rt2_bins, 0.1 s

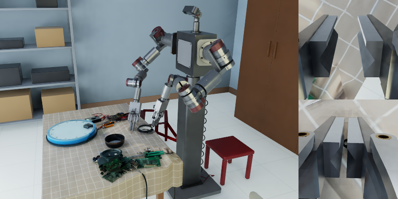R 395 -87 17, 30 37 -88, 79 -61 1, 4. L 302 153 147, 18 -28 -94, -87 -50 -1, 17. Camera 895 1676 916, -32 -88 -34, -94 34 0

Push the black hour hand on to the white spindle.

0 125 126 128 128 128 133 243 128 128 128 128 128 128 198
